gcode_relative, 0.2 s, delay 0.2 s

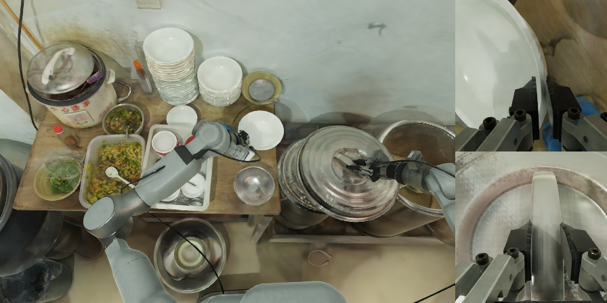R 491 -360 119, 46 52 -72, 74 -68 -1, 24. L 591 2 108, 39 -38 -84, -60 59 -54, 7. Camera 103 88 1095, 42 -1 -91, -3 -100 0

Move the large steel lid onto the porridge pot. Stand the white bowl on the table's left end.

T1 G91 G1 X0.7 Y0.0 Z2.4 A0.0 B0.0 C0.0 S0.0
T2 G91 G1 X-0.8 Y1.7 Z5.9 A0.2 B0.0 C0.0 S0.0
